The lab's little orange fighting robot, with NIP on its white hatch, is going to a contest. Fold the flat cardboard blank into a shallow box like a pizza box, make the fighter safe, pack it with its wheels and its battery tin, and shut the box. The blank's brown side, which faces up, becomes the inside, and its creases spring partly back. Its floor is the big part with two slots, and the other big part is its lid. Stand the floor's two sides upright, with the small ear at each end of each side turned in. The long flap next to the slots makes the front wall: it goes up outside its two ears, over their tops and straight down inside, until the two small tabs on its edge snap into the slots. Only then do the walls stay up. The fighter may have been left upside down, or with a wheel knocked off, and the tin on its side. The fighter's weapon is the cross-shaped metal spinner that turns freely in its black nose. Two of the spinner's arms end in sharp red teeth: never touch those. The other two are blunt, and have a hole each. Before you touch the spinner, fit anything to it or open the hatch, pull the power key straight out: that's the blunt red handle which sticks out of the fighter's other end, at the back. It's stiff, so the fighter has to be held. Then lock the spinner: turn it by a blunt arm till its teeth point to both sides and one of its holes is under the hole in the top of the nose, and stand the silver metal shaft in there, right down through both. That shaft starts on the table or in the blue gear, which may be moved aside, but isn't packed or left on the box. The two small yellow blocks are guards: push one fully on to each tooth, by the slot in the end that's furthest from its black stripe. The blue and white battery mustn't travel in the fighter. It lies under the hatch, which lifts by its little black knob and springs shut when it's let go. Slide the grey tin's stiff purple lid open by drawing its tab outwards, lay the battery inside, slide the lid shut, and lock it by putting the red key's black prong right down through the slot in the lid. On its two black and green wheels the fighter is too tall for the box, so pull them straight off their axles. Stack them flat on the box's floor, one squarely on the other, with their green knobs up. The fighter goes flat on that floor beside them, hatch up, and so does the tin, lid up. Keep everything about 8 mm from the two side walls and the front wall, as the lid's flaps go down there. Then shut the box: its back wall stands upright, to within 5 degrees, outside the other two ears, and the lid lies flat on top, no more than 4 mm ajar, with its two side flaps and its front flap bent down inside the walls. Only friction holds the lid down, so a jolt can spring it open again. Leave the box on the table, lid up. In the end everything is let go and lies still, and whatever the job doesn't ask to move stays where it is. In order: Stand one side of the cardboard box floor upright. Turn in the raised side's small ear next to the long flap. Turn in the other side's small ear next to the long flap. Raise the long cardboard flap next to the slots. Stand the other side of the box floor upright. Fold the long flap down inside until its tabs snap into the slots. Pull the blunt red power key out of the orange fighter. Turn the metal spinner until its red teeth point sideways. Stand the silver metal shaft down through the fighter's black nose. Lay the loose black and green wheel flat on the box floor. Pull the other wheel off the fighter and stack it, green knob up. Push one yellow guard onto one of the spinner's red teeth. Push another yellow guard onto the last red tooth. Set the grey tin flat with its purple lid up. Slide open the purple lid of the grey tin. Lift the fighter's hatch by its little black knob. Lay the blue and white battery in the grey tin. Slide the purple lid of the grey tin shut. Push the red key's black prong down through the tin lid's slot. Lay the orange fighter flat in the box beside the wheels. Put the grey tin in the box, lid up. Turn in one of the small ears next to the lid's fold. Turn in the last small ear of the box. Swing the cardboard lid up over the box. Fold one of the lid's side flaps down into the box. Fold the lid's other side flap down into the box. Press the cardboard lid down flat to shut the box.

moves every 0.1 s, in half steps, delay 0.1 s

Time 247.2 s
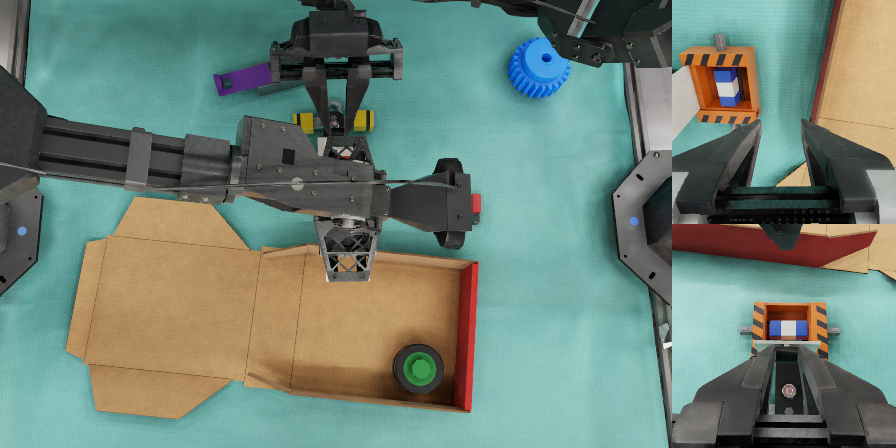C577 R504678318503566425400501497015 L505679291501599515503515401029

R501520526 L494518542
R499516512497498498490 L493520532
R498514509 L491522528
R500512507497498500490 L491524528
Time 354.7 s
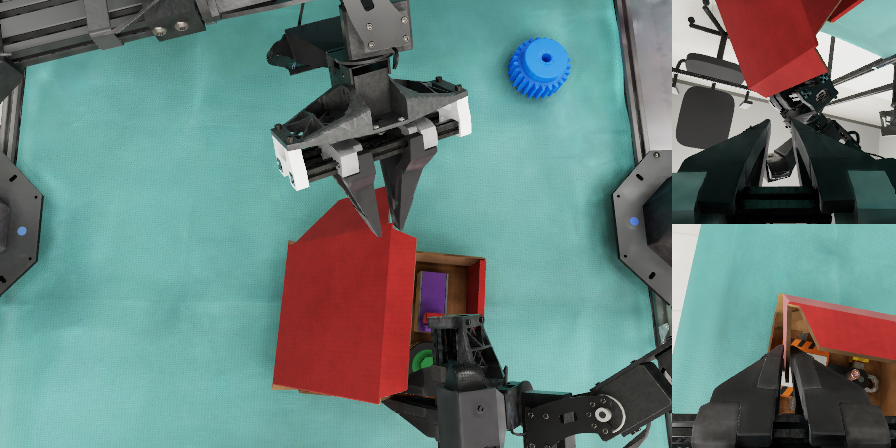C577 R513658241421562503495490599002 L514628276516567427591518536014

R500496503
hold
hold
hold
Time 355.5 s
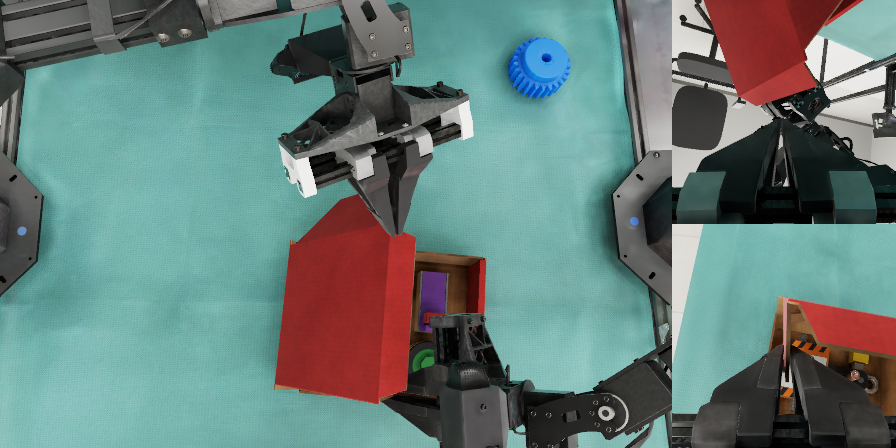C577 R513657241421561502495490599002 L516632275519567428590517539000

L529576477
L513574489
L495570496
L502532494
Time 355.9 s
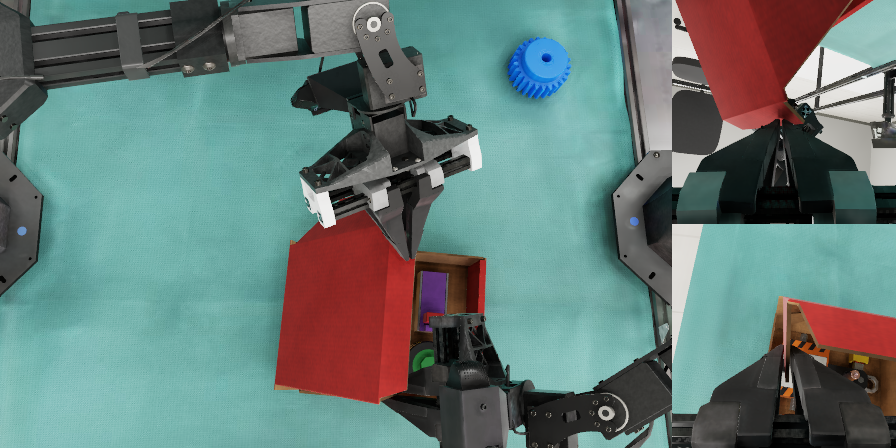C577 R513658241421561502495490599002 L519641272520567428591515539000

L512500494
L518482509498502503500
L523478519494502501500
L517488547487504501500
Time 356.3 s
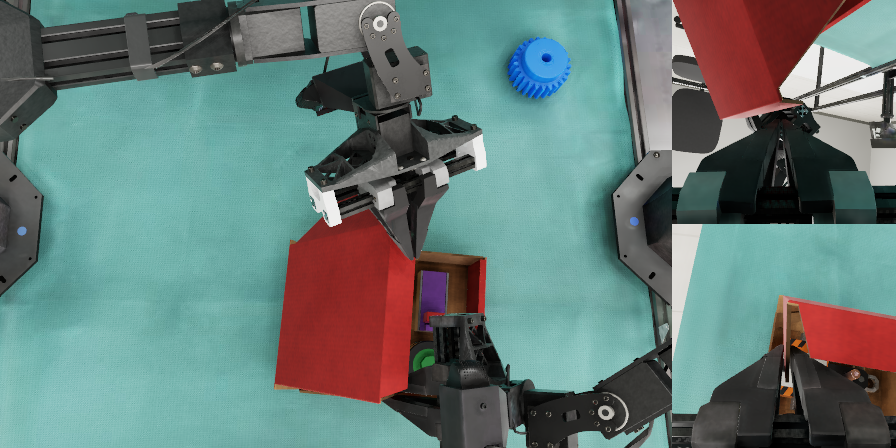C577 R513658241421561502495490599002 L521640272519566428591516539000

L511498573483504500500
L505504588480502500500
L504506565486502499500
L499514559486504499500
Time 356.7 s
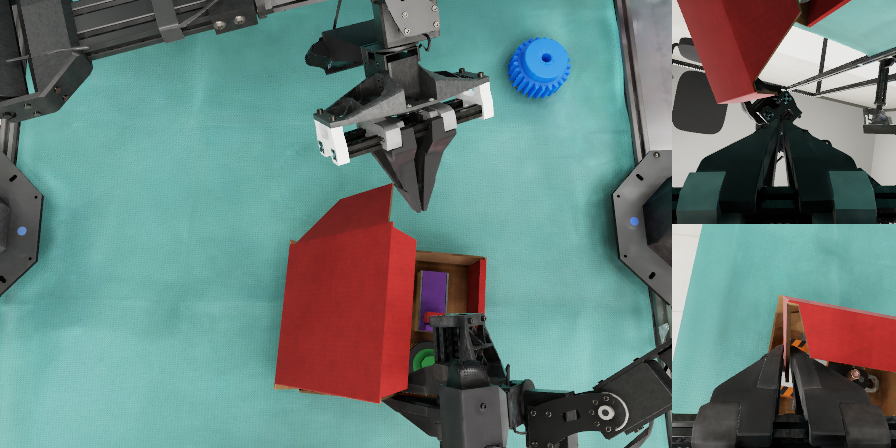C577 R513658241421561502495490599002 L522637285519559422591519536000

L493520560484506498500
L493520550486504499500
L484536548491500498500
L477546535
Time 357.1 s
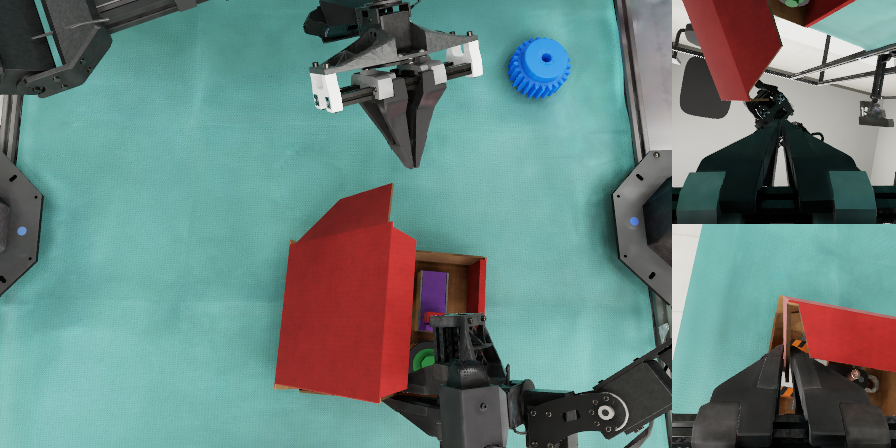C577 R513658241421561502495490599002 L520639295518553417592521533000

L473550523
L482526514
L484514511
L484514508
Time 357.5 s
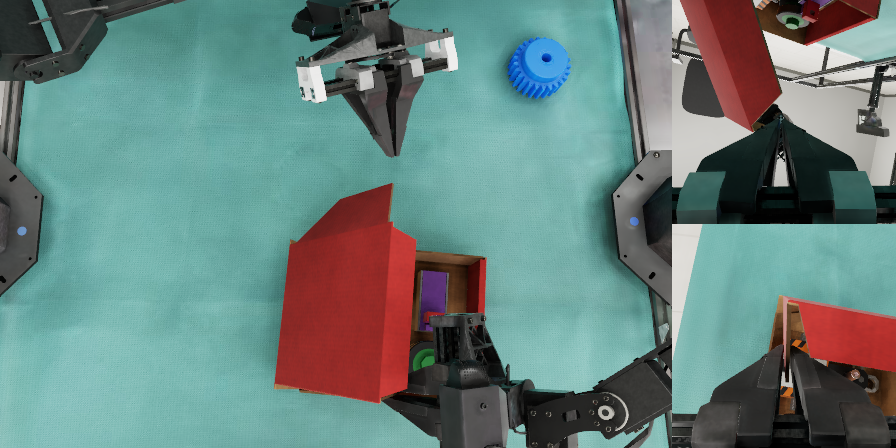C577 R513658241421561502495490599002 L517647299517552416592522533000

L483514510
L486512512
L488508509
L490508507
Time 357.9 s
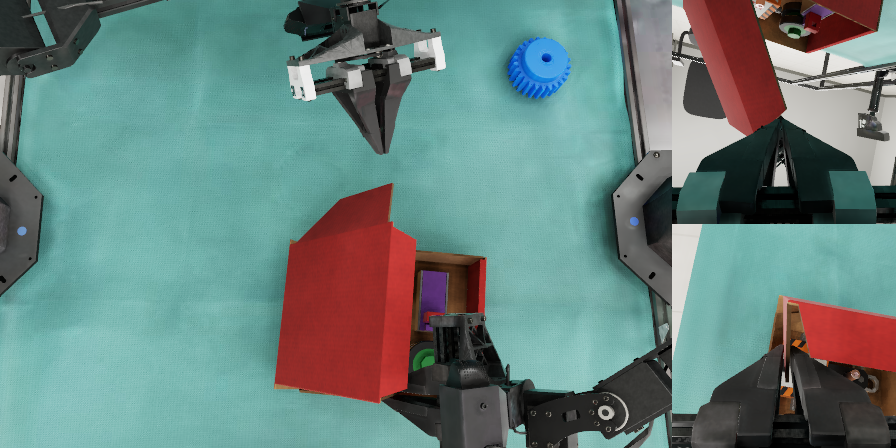C577 R513658241421561502495490599002 L515651301517552416592522533000

L490508507
L490508507
L491506506
L493502502
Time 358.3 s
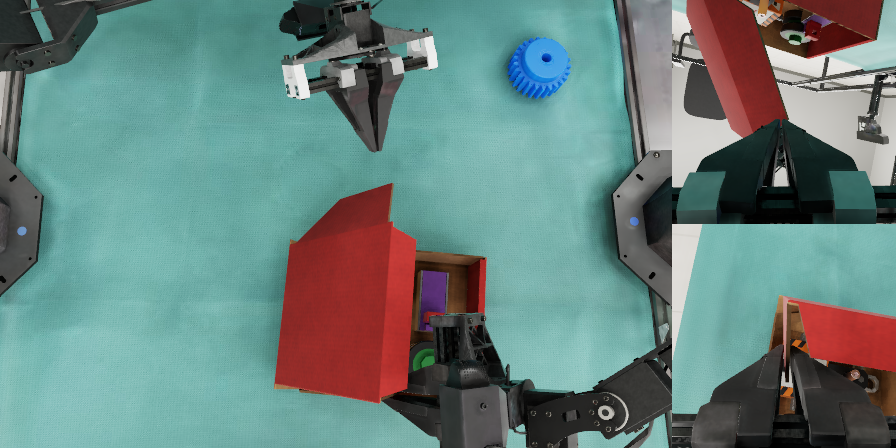C577 R513658241421561502495490599002 L513653302517552416592522533000

L497496500
L498496499
L498496499
L498496499
hold
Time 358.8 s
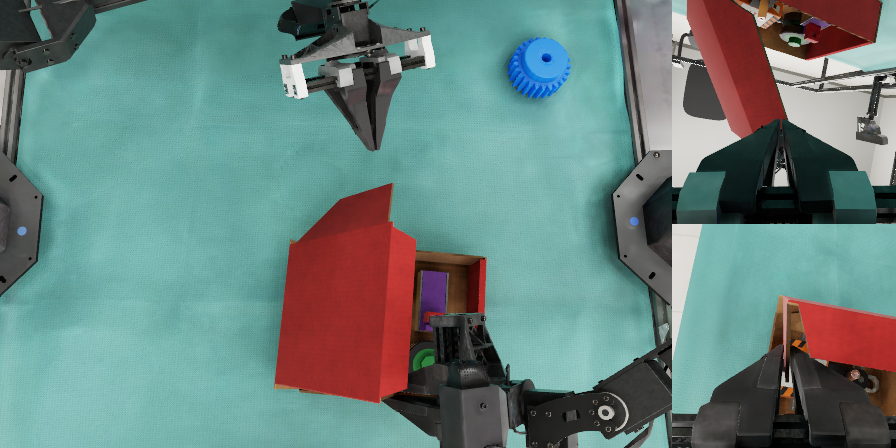C577 R513658241421561502495490599002 L513653303518552416592521533000

hold
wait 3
L493502470
L486506442499502502500
L485508427
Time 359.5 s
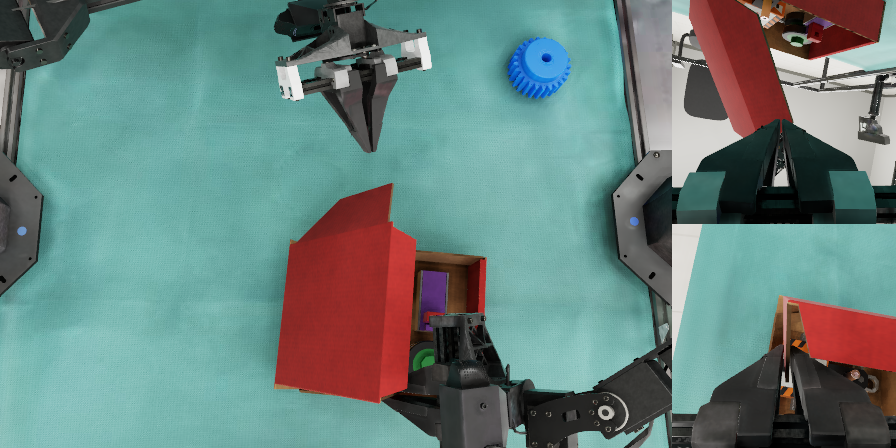C577 R513658241421561502495490599002 L512653301518552417592521533000

L510518426
L531526441
L535528459
L531532465
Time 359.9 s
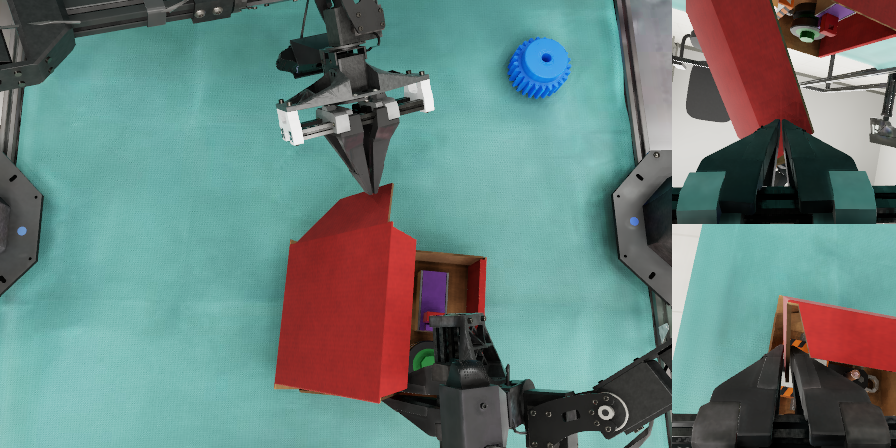C577 R513658241421561502495490599002 L513654290517552416593520532000

L524530468
L521526465
L519526464
L514522471
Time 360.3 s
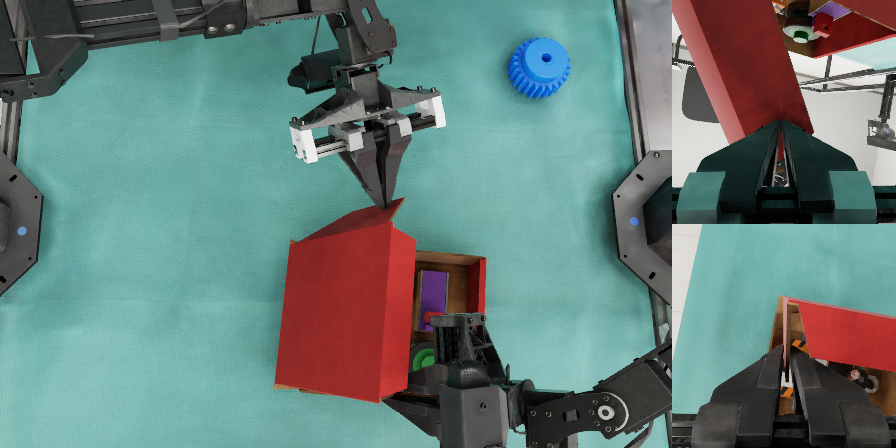C577 R513658241421561502495490599002 L516656287518552417592519533000

L510520470
L507518470
L506518465
L505518464
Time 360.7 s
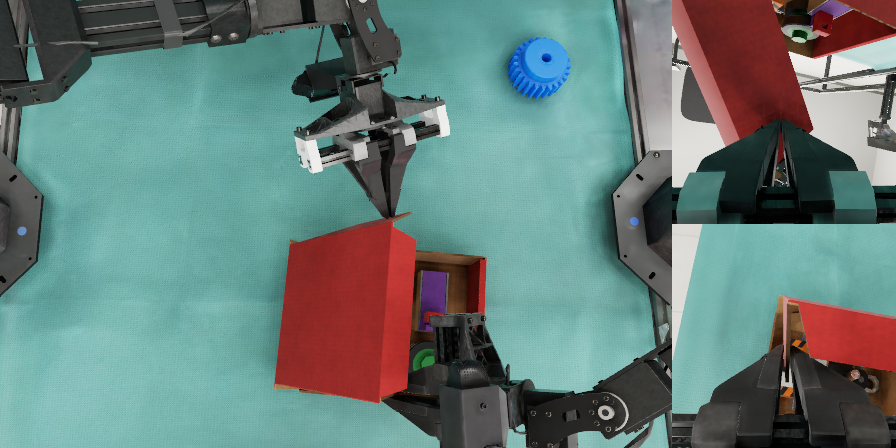C577 R513658241421561502495490599002 L517657285519552417593519533000

L503516462
L502514467
L502514474
L501512476
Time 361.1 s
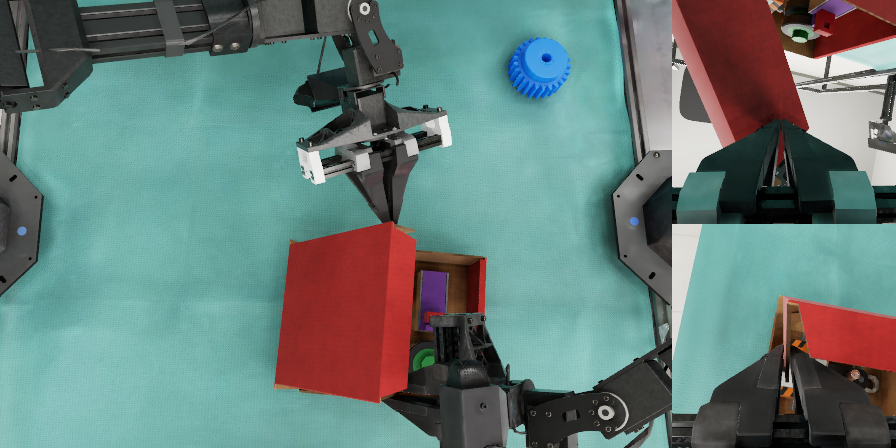C577 R513658241421561502495490599002 L518658283519552417592519533000

L501512478
L501512478
L499512477
L500510480
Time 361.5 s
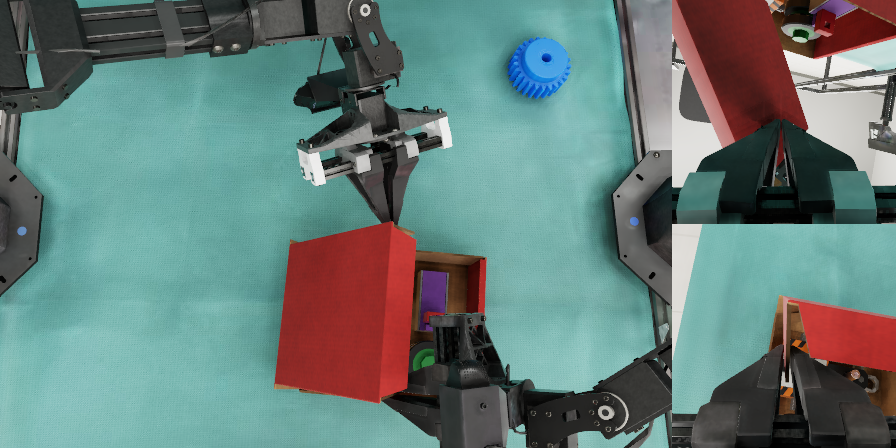C577 R513658241421561502495490599002 L518658283519552417592520533000

L499510487
L499510494
L500508500
L500506503
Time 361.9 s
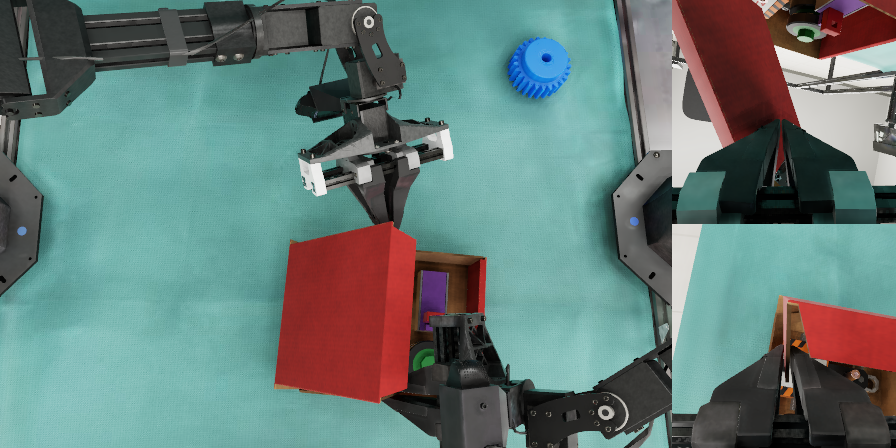C577 R513658241421561502495490599002 L518658280517552416593521532000

L499502504
L499500504
L499500504
L499500504
L499500504
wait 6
R514514498501500516500 L514514501
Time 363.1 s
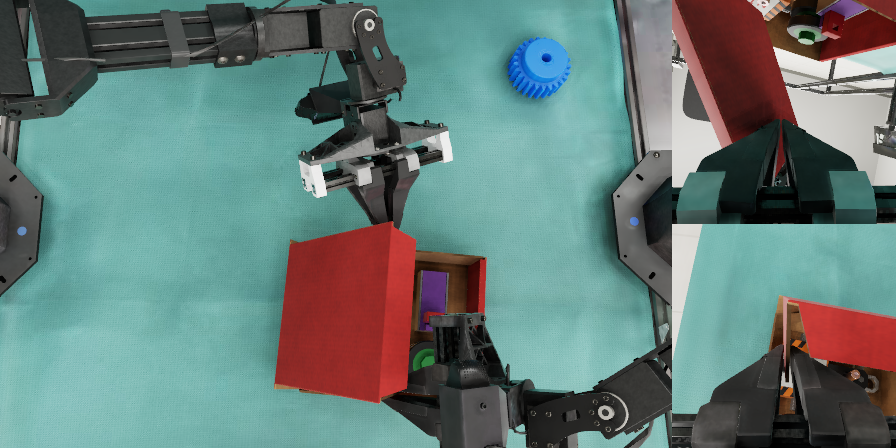C577 R513658241421561502495490599002 L518659279517552416592521532000

R528530496503500530500 L527530500
R542550494507498538500 L536542499
R544560490510498537500 L537544497
R537558490507498530500 L530536497
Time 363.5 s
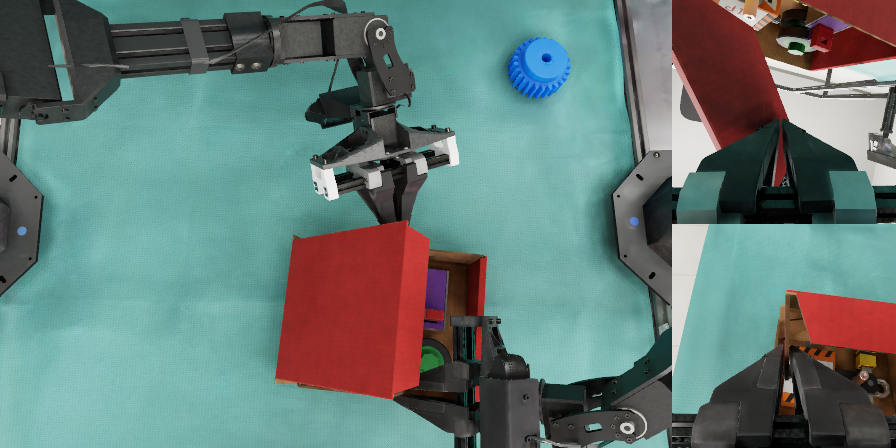C577 R515659241412548504501494600002 L520664280517552416592522532000

R529552491507500525500 L525528496
R526548492503502520500 L520520497
R525546493501504518500 L520520497
R525548496504500518500 L519520501
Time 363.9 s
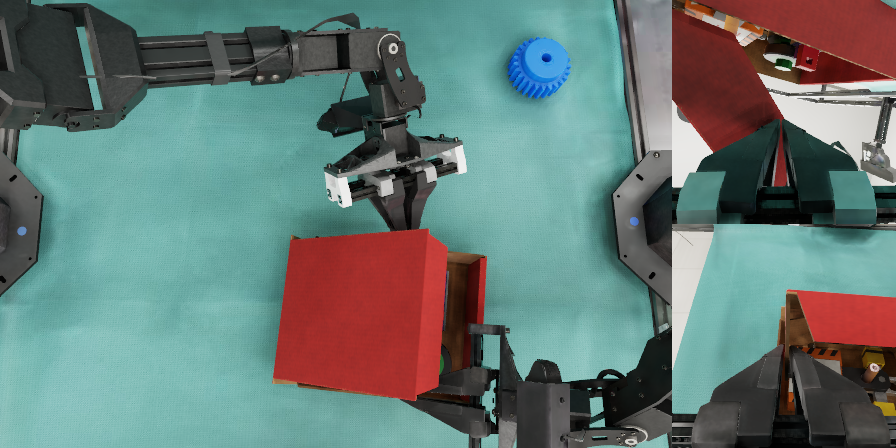C577 R519666240405529507506497600002 L524671280516552416592523532000

R524544498508498516500 L518518506
R523542499511498513500 L517516507
R520534500510496507500 L512506507
R518530499508496506500 L511506506
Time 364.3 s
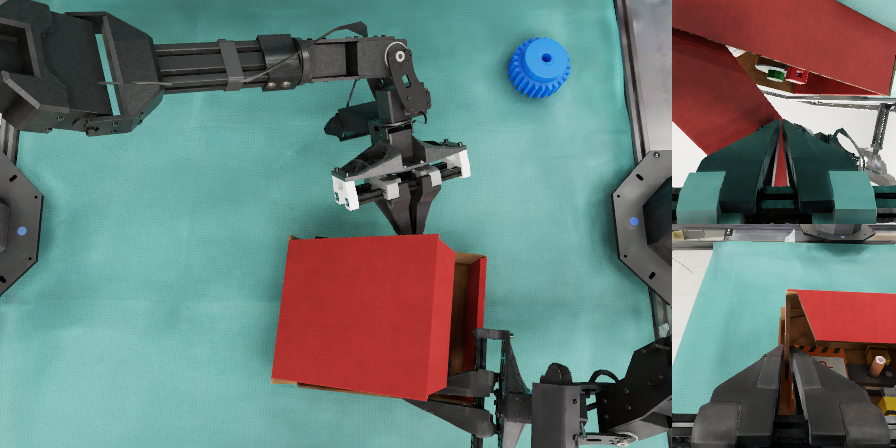C577 R520670240402519509508498600002 L526675280516552416592523532000

R518532499508496506500 L509506504
R521534498510496507500 L509508504
R521534498510496507500 L512508504
R520534500508496506500 L512508504
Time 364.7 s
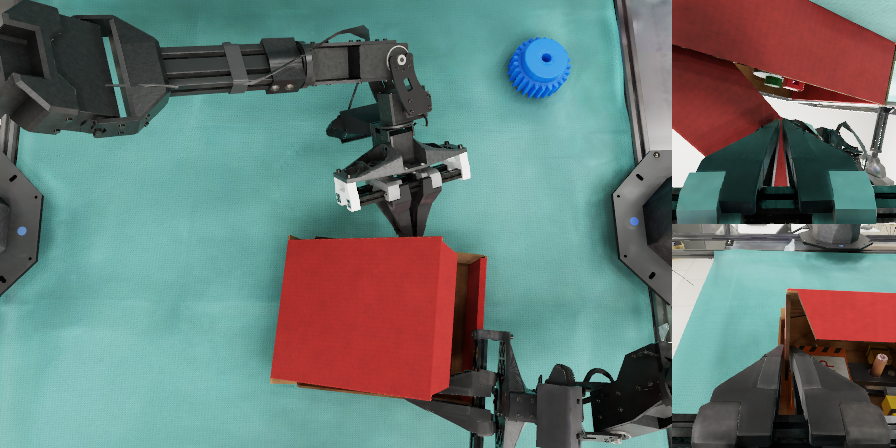C577 R521672240401512509509498600002 L527677280516552416592523532000

R517530500509496502500 L509502504
R517528500510496497500 L508498503
R517526500508496496500 L508494503
R514524501506498495500 L508494503
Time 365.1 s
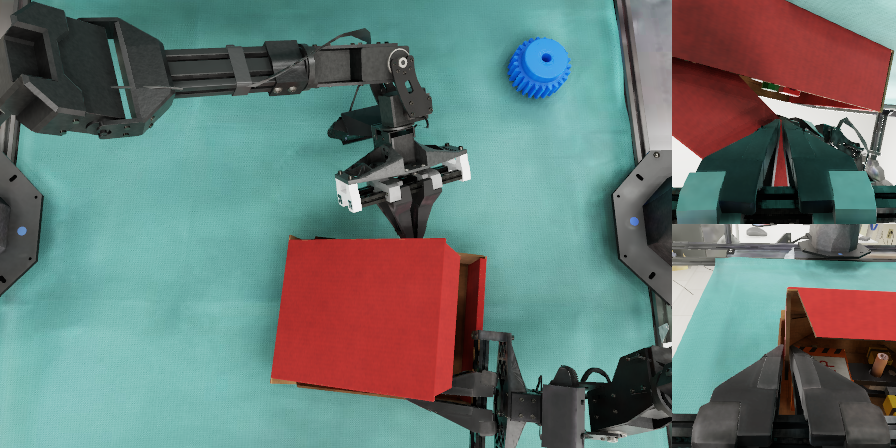C577 R521673240401508509509498600002 L527679281516552416592523532000

R514524501506496495500 L507494500
R514524501508496493500 L508494503
R512520501506498495500 L506496502
R512518501506498495500 L503498502
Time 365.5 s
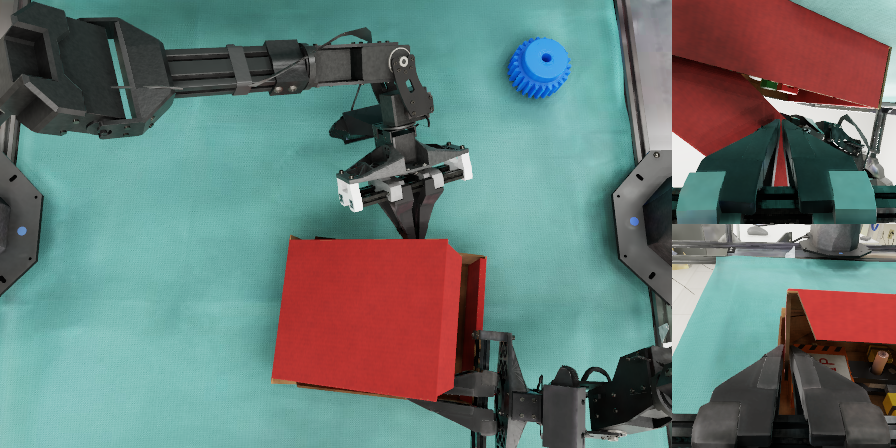C577 R522674240401508508508497600002 L528678281516552416592522532000

R512518501506498495500
R509512502
R506508502
R503504500
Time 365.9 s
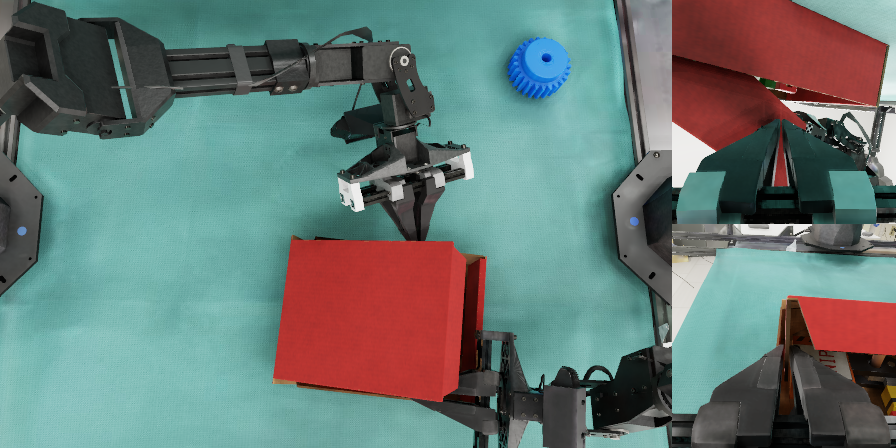C577 R523676240401510508507495600002 L528678281517552416592522532000

hold
hold
hold
hold
R500498500499500502540 L485484521504498501500
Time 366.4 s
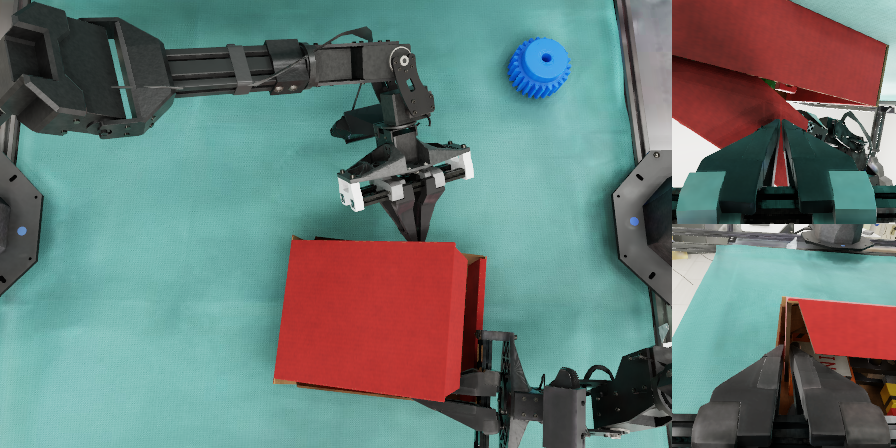C577 R523676240401510508507494600002 L528678281517552416592522532000

R500498500499500502540 L472468541506496502500
R500498500499500502540 L470460547506496502500
R530494497499500502531 L460450528512492501500
R559490494499500502518 L446450500516490505500
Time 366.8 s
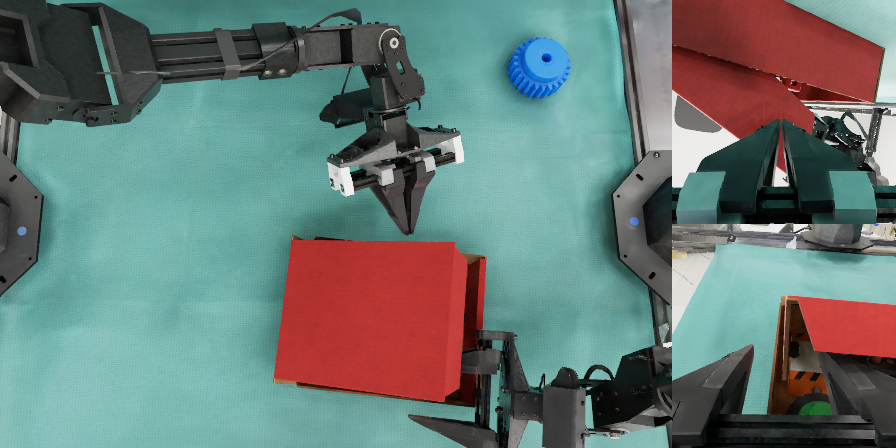C577 R523676240401511508507494600047 L525676285517553417592523533000

R580486489499500502506 L437448481521488505500
R559482491 L451460479516492505500
R543478499490504500500 L445482477519492504500
R537474507487508498500 L433502473524490505500
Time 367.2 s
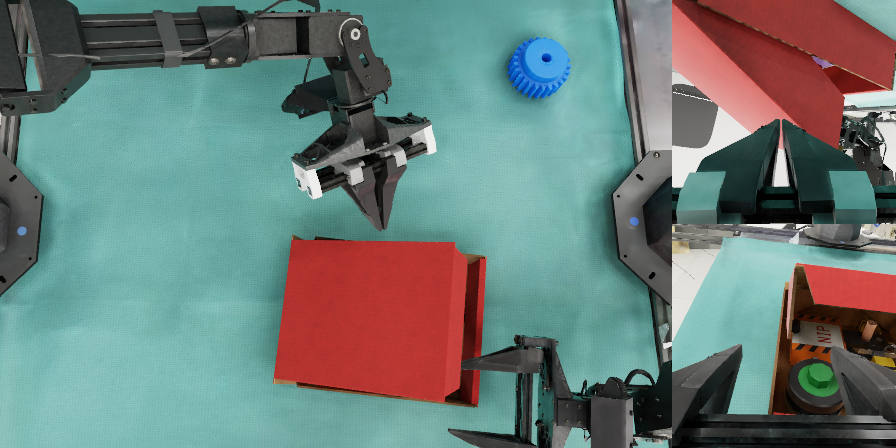C577 R535676238401511507506492599064 L515669285520562425588521542000

R541470505485508497500 L424508469528490506500
R530476500490504497500 L443506476519494504500
R513470502486508495500 L442512477520494503500
R503464510482516491500 L432518477525492503500
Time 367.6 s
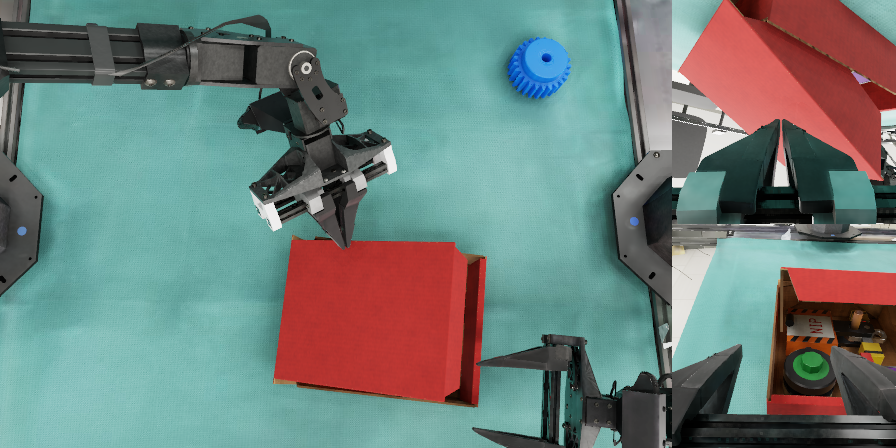C577 R541673239402514511510497599064 L505671280522572434586518548000

R499458512477518491500 L423522473528492503500
R496466505480514493500 L442516474520496503500
R493464502479514492500 L447530481519498501500
R491458506476518489500 L443546483520496500500
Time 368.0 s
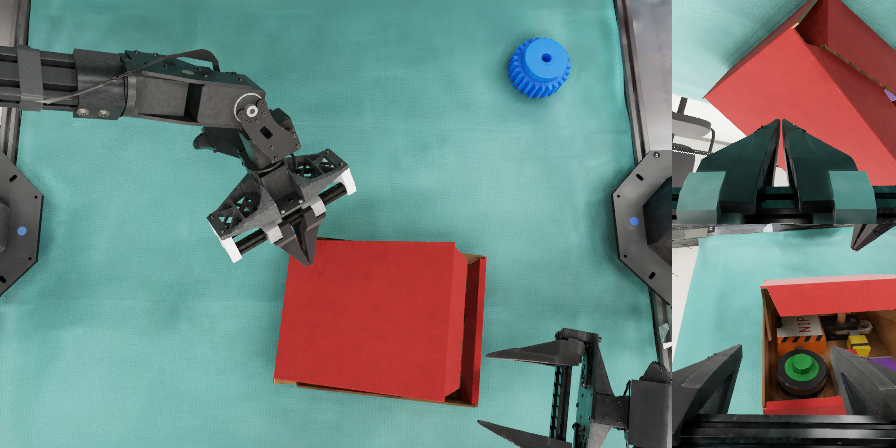C577 R542669241404520517518504598064 L496673276524580444584512554000

R490456507474518491500 L443550483520496500500
R487460511473520490500 L445556480518498499500
R489462512471522489500 L446566482517500500500
R488466509473520490500 L453560486517500500500
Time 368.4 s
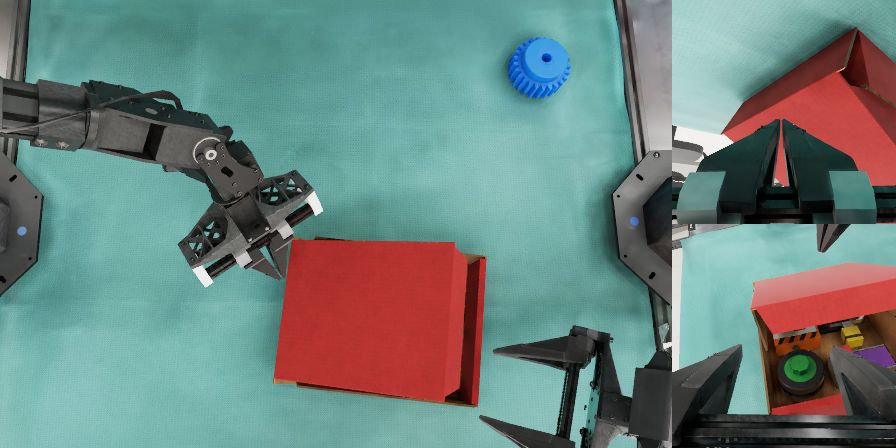C577 R542663243408531524530515594064 L486682273527585455582505557000

R487470511471524489500 L469538492512500501500
R487474511467526483500 L482518497
R487474515463528483500 L486512502
R485474514463530483500 L489508502
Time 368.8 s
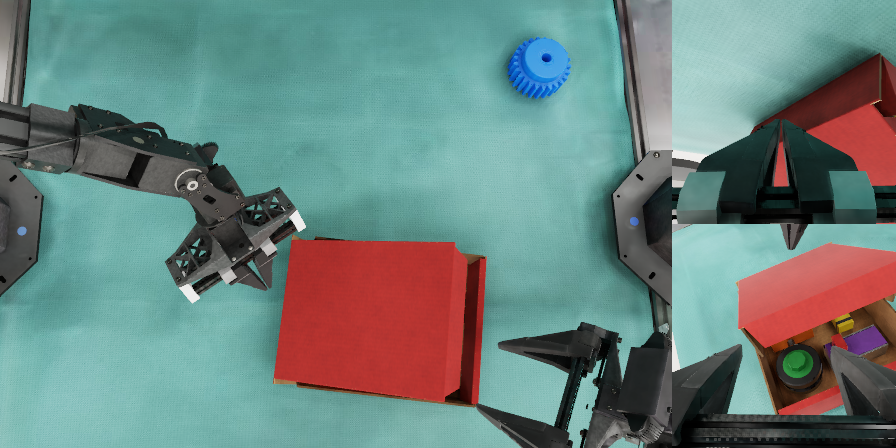C577 R541660246416544531545525586064 L483687271527587459582501557000

R486474512463530483500 L489508502
R486474512463530483500 L492506501
R486474512462528484500 L496504502
R483472513463530485500
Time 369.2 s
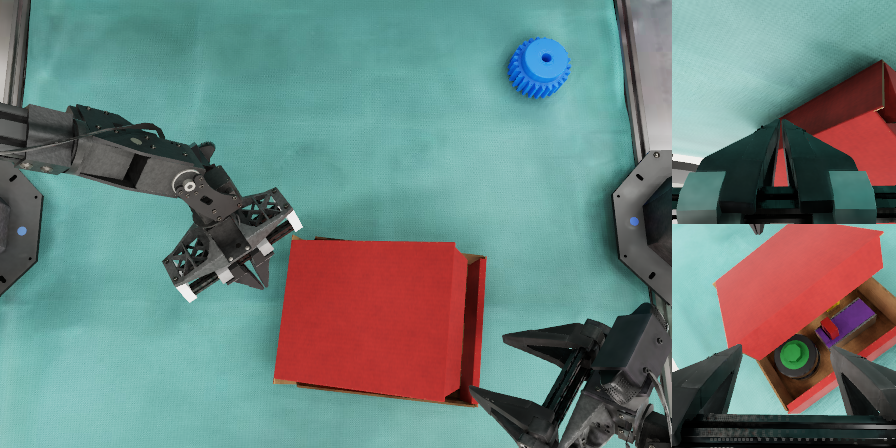C577 R541659249429561535563533570064 L482688272526588460582501557000

R484470511463530485500
R484470511463528485500
R483470513463528485500
R483470513462530484500
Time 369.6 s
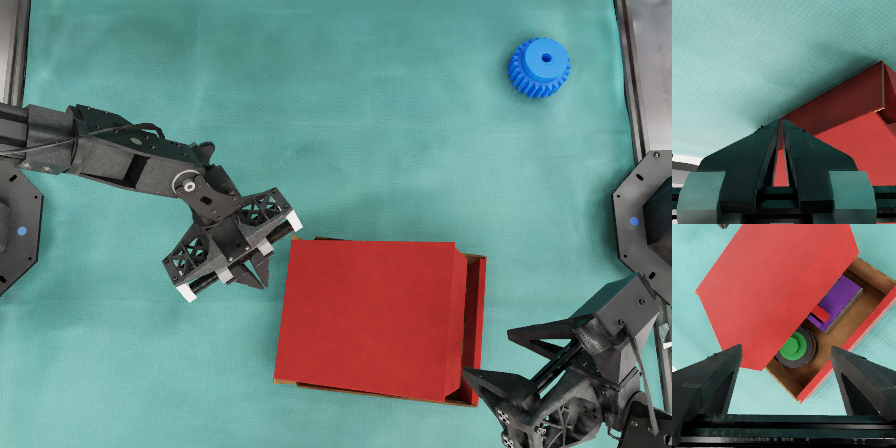C577 R540657251443575533578536551064 L482688272526588460582501557000

R483472513462530484500
R483470513463530485500
R482478511463530485500
R482486511465528487500
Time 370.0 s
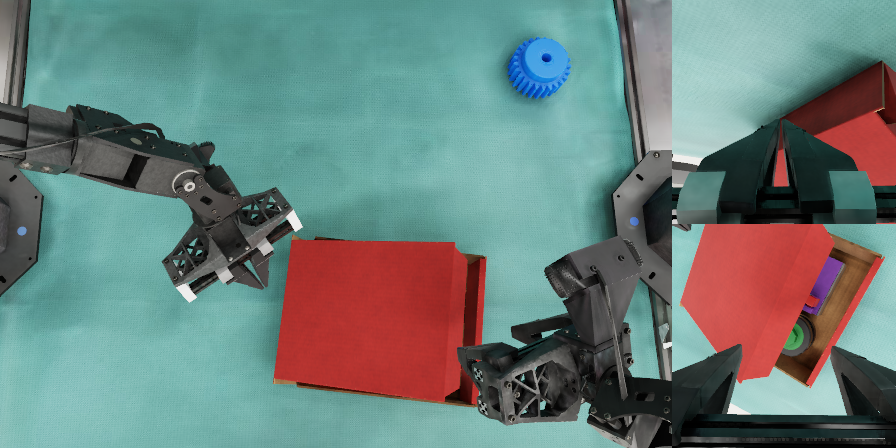C577 R540655254459588526590533529064 L482688272526588460582501557000

R482494511465528487500
R483500510465528487500
R481502509472524491500
R481502506478518493500
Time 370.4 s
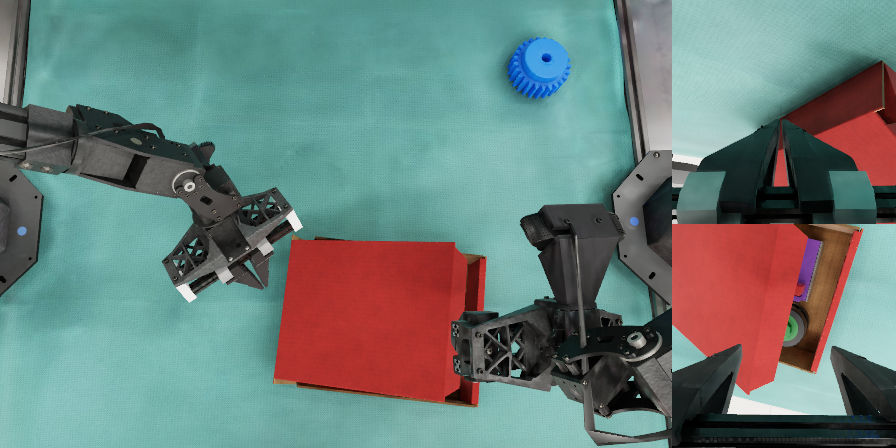C577 R539657256473595515596526507064 L482688272526588460582501557000

R482504504482514494500
R480500503488508499500
R480498503488510499500
R480500503487512498500
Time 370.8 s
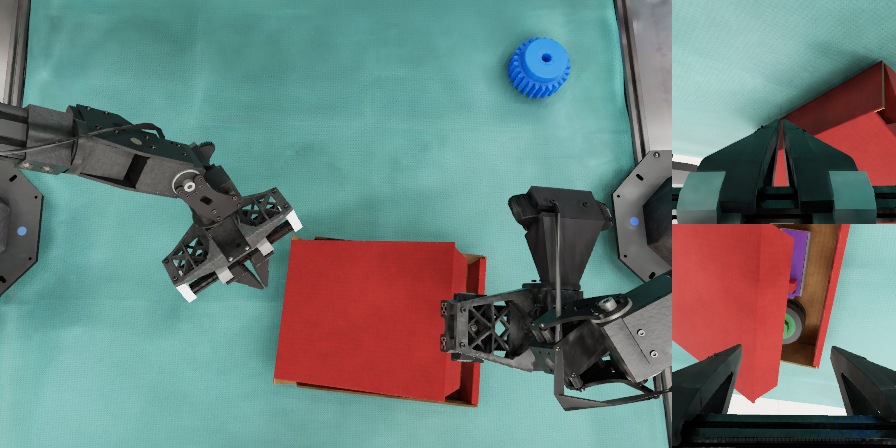C577 R539659257479598508598521498064 L482688272526588460582501557000

R482504507485514497500
R481498506488510499500
R482496504493506502500
R484494501
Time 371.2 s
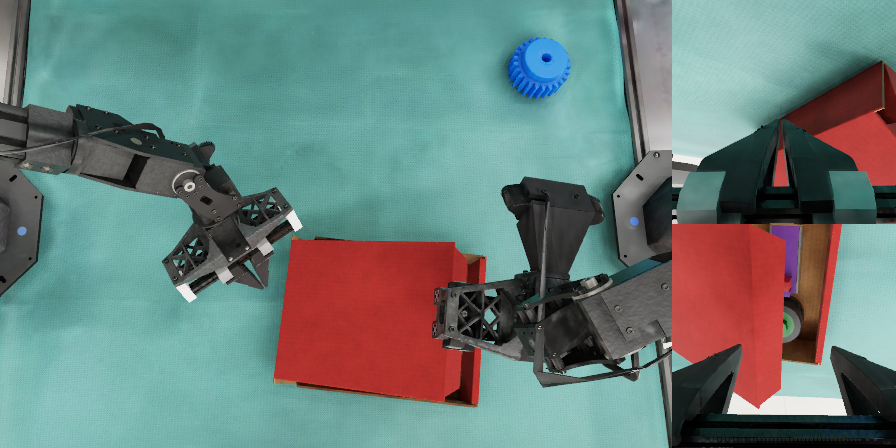C577 R539660258483599503598517491064 L482688272526588460582501557000

R484492501
R486492502
R486492502
R487492501
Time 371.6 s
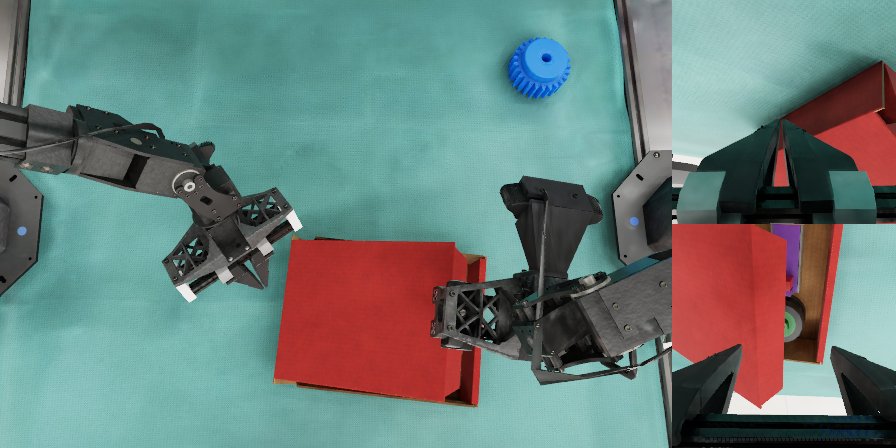C577 R538660258483599502598517490064 L482688272526588460582501557000

R490494500
R494496501
hold
hold
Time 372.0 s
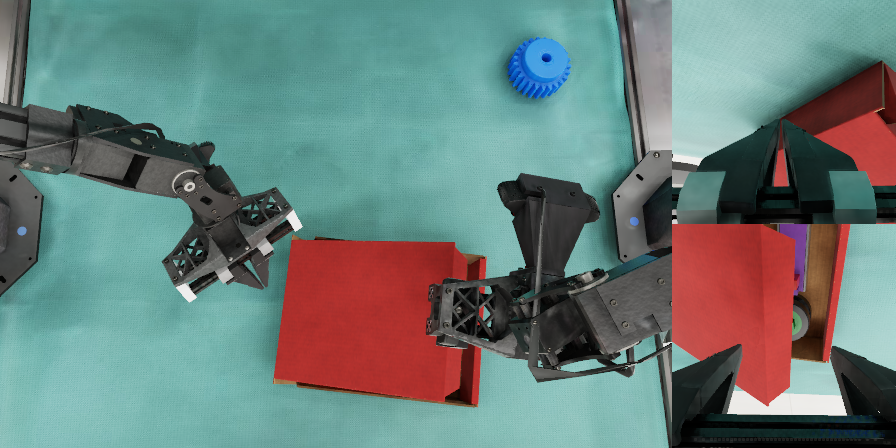C577 R537659258482598502598518489064 L482688272526588460582501557000

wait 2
R500530503 L515504503
R504558505 L530508507498502499500
R516584509 L527506507
R523588509 L517502507
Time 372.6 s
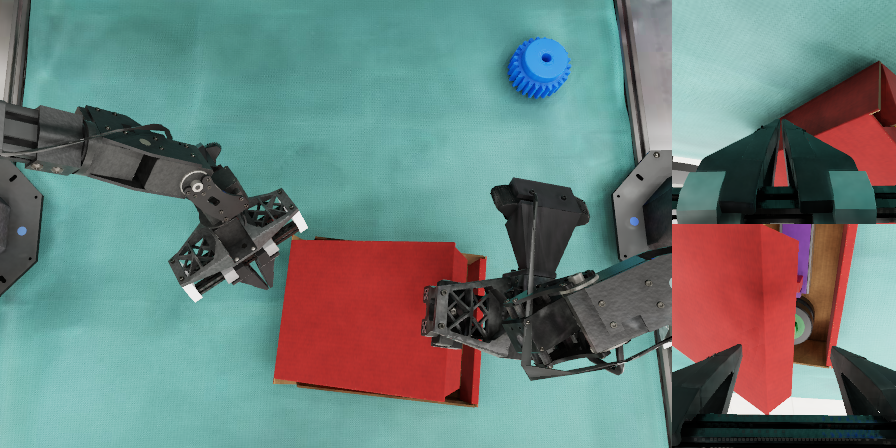C577 R536664258480598501597520490064 L483689272526588460583501556000

R521562505 L511500506
R518556503500502493500 L509500504
R519558501501502488500 L508500503
R519550501501502488500 L505498504
